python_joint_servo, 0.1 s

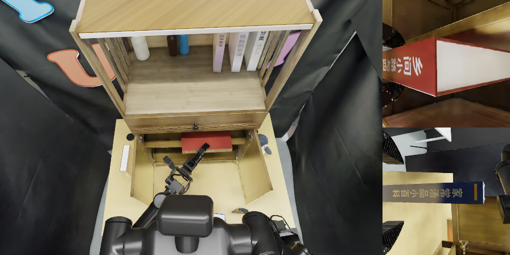R joints 24 -38 20 -51 -30 -69 75, 84 -225 127, 13 96 -24, 99 -13 0, 86. L joints 5 18 -39 -120 96 -2 12, 420 -96 387, 75 -66 -1, 0 -1 100, 38. Camera 24 -26 1427, 44 0 -90, -3 -100 -2
right.servo_j([0.421, -0.667, 0.351, -0.898, -0.528, -1.204, 1.310])
right.gripper.move(0.086)
left.servo_j([0.085, 0.306, -0.685, -2.089, 1.675, -0.030, 0.202])
left.gripper.move(0.038)

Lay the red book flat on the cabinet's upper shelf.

right.gripper.move(0.085)
left.servo_j([0.068, 0.298, -0.691, -2.071, 1.684, -0.017, 0.188])
left.gripper.move(0.000)
